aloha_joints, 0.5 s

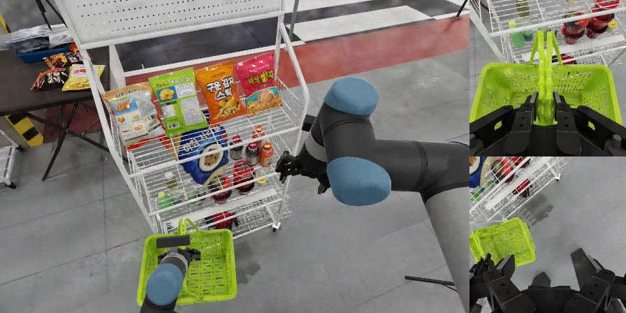R joints -204 -103 98 -91 -85 12, 442 -283 1100, 12 4 -99, -58 -80 -10, 85. L joints -222 -67 135 -191 -74 -24, 521 47 769, 56 -15 -81, -25 -97 1, 19. Camera 149 -1 1634, 62 -22 -76, -34 -94 0
[-3.880, -1.173, 2.364, -3.331, -1.300, -0.410, 0.23, -3.566, -1.804, 1.718, -1.582, -1.492, 0.210, 1.00]

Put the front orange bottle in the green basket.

[-3.881, -1.173, 2.364, -3.331, -1.300, -0.410, 0.00, -3.599, -1.517, 1.734, -2.068, -1.399, 0.056, 1.00]
